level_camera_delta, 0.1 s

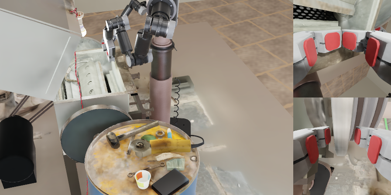R -329 1375 2384, -57 81 -14, -25 -1 97, 62. L -249 1282 2112, -8 83 55, -26 -55 80, 0. Base. Head 24 60. Camera 1378, 0 61 79, 100 0 0

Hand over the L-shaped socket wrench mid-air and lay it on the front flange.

R499494498500500499499 L502490494498500499500 B500500500
